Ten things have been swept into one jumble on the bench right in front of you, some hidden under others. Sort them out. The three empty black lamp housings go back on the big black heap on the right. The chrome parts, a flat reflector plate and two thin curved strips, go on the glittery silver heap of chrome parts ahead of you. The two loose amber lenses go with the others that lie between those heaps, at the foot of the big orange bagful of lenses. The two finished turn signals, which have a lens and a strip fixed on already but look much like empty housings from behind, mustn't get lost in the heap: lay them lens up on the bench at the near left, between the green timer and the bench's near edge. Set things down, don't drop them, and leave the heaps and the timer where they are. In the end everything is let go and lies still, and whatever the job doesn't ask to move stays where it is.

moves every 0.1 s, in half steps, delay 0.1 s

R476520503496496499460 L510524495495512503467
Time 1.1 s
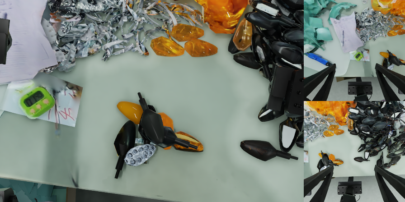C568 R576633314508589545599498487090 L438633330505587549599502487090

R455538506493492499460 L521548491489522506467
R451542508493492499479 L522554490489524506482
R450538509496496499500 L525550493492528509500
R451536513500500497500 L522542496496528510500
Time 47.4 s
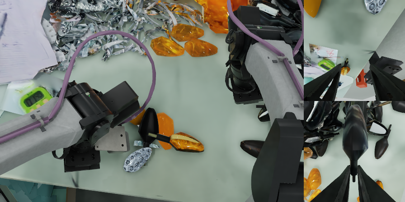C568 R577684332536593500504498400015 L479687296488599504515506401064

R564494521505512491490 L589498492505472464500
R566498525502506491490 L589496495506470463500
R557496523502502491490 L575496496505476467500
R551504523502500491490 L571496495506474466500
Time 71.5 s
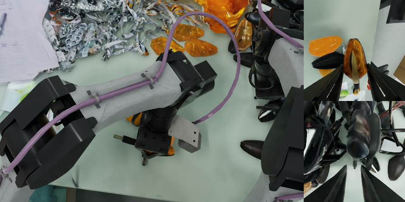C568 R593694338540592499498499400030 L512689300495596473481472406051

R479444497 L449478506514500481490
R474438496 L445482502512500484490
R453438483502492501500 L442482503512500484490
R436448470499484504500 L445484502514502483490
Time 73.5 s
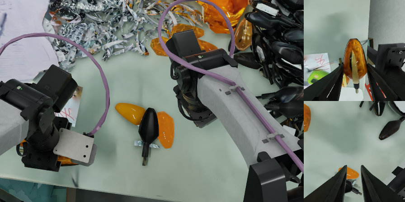C568 R544686320525596508557492418030 L464690293512599489482492402051

R449504461488468508500 L463504494511506491490
R445504460488464508500 L474512499512506489490
R445502460486460509500 L482522503513508488490
R440504456485452511500 L487534502513504488490
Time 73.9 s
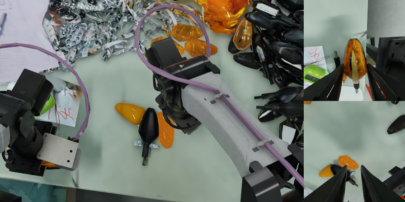C568 R535686317520598508571491430030 L456694291514599491482494402051

R434504454485448514500 L499534507517504486490
R442504457485446514500 L512528516519504485490
R451502462487448512500 L514524520520500483490
R466500473489460509500 L514512523517500486490
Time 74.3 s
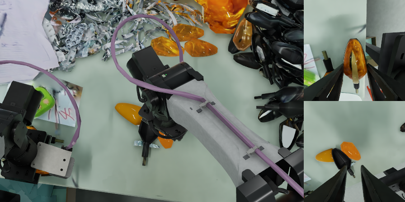C568 R525687312513599506587492452030 L455701289516599494481497402051

R470500477489462509500 L513508522516500488490
R473500479491464511500 L514504520512500489490
R473500479491464511500 L512504516511500491490
R475500480491464511500 L512500513508500491490
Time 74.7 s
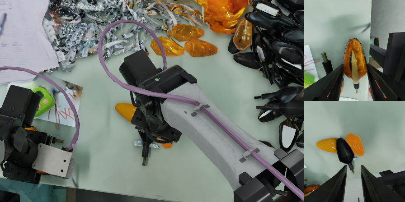C568 R521688310508600503594493467030 L455702290517598497481500402051

R476500482491466511500 L512500513508500491490
R476500485491466511500 L511500512508500491490
R478500486492470509500 L511498512508500491490
R479500487493472508500 L512498511508500491490
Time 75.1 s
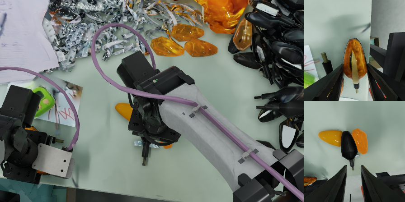C568 R518688308504600501598496482030 L455702290517598497481500402051

R481500489493474508500 L512498511507498492490
R484500491495482506500 L511500509507498492490
R488498495496488505500 L511500509507498492490
R491498495497492503500 L511500509507500492490
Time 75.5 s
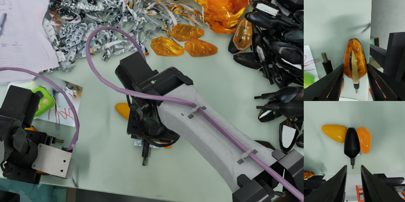C568 R517688307502600500600498491030 L455702290518598497481501402051

R491498495497494503500 L511500509507498492490
R493500496 L511498509507498492490
R493498496 L511498509505498491490
R494498498 L511498509505498491490
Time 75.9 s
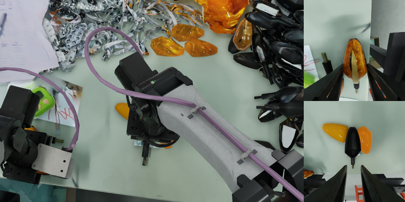C568 R516688307502600500600498492030 L455702290518598498481501402051

R494500498 L511500509505498491490
L511500509505500494490
L511498509505500494490
L511498509505500494490
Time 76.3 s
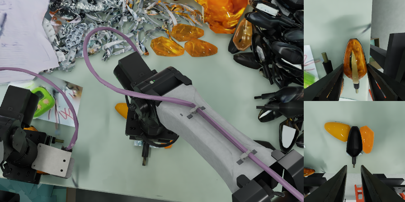C568 R515688307501600499600499493030 L455702291518598498481501402051

L509500508505500494490
L509500508505500494490
L509498508505500494490
R499522483500502500500 L509500508505500494514
R498538469 L511498509505500494512
R497546463500504500500 L509498508505500494509
